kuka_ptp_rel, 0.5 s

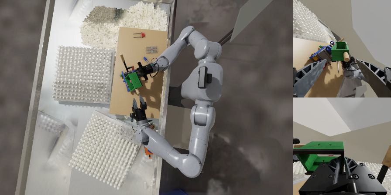R joints 104 44 -140 -118 32 -20 -24, 456 -32 244, 81 47 35, 51 -86 0, 7. L joints 125 22 -100 -109 -131 17 -47, 399 123 263, 31 -94 -14, -50 -29 82, 81. Camera 334 175 1167, 1 -7 -100, -99 -10 0

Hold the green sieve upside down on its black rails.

R: GRIP(0.0)
L: PTP_REL {A1 15.37, A2 12.10, A3 -11.60, A4 -0.04, A5 -9.38, A6 -11.18, A7 3.20}
L: GRIP(81.9)
